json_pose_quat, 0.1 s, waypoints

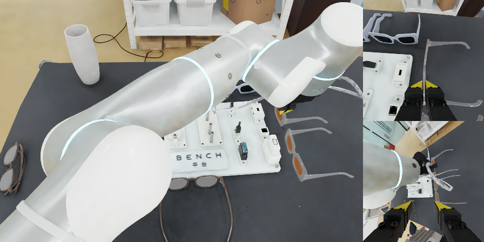R 519 -353 265, 25 61 -75, 0 -78 -63, 43. L 692 -261 53, 29 5 -95, 13 -99 -1, 4. Camera 110 35 685, 65 -1 -76, -1 -100 0
{"right": {"position": [0.519, -0.353, 0.265], "rotation": [0.332, -0.934, 0.041, -0.121], "gripper": 0.043}, "left": {"position": [0.692, -0.261, 0.053], "rotation": [0.016, -0.986, -0.066, -0.149], "gripper": 0.004}}

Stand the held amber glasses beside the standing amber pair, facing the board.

{"right": {"position": [0.518, -0.352, 0.265], "rotation": [0.333, -0.935, 0.041, -0.120], "gripper": 0.044}, "left": {"position": [0.692, -0.260, 0.045], "rotation": [0.015, -0.986, -0.067, -0.149], "gripper": 0.000}}
